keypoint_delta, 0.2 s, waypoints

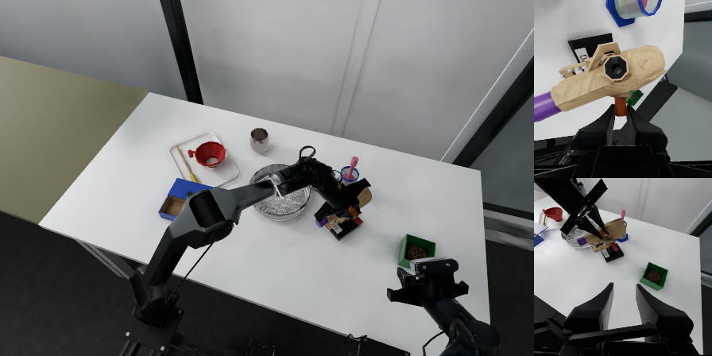R 326 718 241, -7 65 76, 100 0 9, 33. L 232 761 424, 60 80 -5, 76 -55 36, 18. Camera 928, 0 82 58, 100 1 0

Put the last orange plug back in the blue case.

R500500500496500499505500500 L500485480489507491508493501
